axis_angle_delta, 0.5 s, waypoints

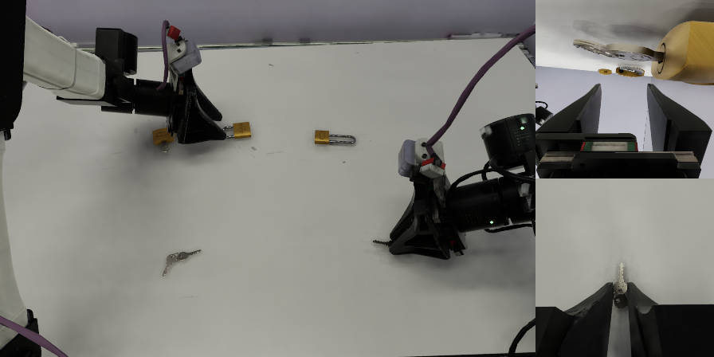R 199 -155 30, 17 81 -56, 97 -25 -6, 15. L 451 115 39, 16 -94 -31, 98 20 -9, 54. Camera -106 24 535, 65 0 -76, -2 -100 -2

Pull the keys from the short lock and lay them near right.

right position: 0.2 -0.7 -1.0; rotation: -0.22 -0.97 0.03 3.6; gripper: 0.0
left position: 0.6 0.2 4.7; rotation: -0.27 -0.91 -0.33 5.4; gripper: 5.5
